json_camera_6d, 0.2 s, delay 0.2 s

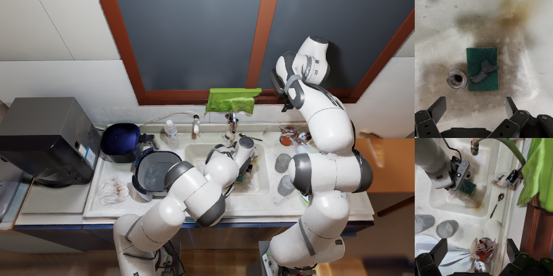R 348 -162 1144, -16 56 82, -18 -83 53, 88. L 172 187 1370, 0 48 88, 95 27 -14, 88. Camera 1277, 0 -54 -84
{"right": {"position": [0.348, -0.162, 1.144], "rotation": [-0.970, 0.063, -0.233, -0.181, -0.829, 0.530], "gripper": 0.088}, "left": {"position": [0.172, 0.187, 1.370], "rotation": [0.303, -0.835, 0.458, 0.953, 0.268, -0.142], "gripper": 0.088}}

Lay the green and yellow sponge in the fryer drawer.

{"right": {"position": [0.348, -0.162, 1.144], "rotation": [-0.970, 0.063, -0.234, -0.182, -0.829, 0.529], "gripper": 0.088}, "left": {"position": [0.184, 0.184, 1.402], "rotation": [0.271, -0.848, 0.455, 0.962, 0.227, -0.151], "gripper": 0.088}}
